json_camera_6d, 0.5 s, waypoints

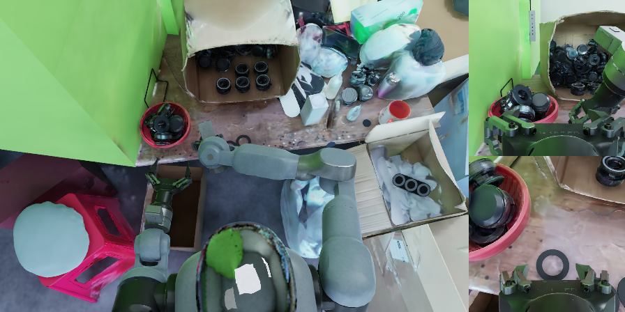R -106 -60 1319, -15 -16 97, 95 -29 10, 73. L -205 13 1165, 11 -83 55, 99 10 -4, 103. Camera 1257, -1 -33 -94
{"right": {"position": [-0.106, -0.060, 1.319], "rotation": [-0.266, -0.943, -0.201, 0.952, -0.290, 0.102], "gripper": 0.073}, "left": {"position": [-0.205, 0.013, 1.165], "rotation": [0.021, -0.547, -0.837, 0.994, 0.101, -0.041], "gripper": 0.103}}

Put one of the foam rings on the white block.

{"right": {"position": [-0.106, -0.055, 1.344], "rotation": [-0.261, -0.946, -0.195, 0.954, -0.283, 0.096], "gripper": 0.070}, "left": {"position": [-0.205, 0.013, 1.165], "rotation": [0.021, -0.547, -0.837, 0.994, 0.101, -0.041], "gripper": 0.103}}
